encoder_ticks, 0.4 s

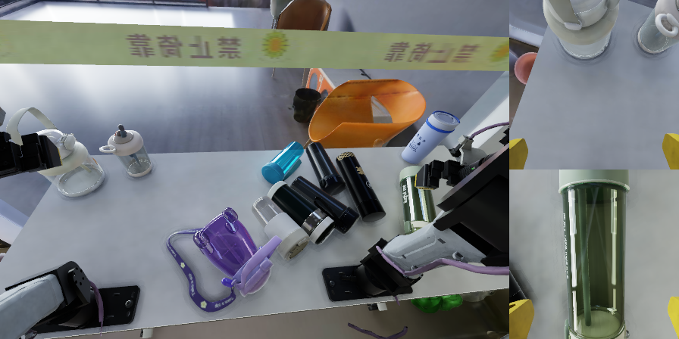R joints -60 76 60 -59 -10 -33, 158 -530 131, 27 -14 -95, -44 -90 0, 94. L joints 20 52 68 -76 0 0, 184 378 236, 46 17 -87, 35 -94 0, 93. Camera -95 -5 542, 64 -10 -76, -10 -99 5
1364,2913,2733,1375,1938,1677,94,2278,2645,2820,1182,2048,2047,93

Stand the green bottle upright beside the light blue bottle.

1401,2969,2630,1537,1949,1715,94,2278,2645,2820,1182,2048,2047,94
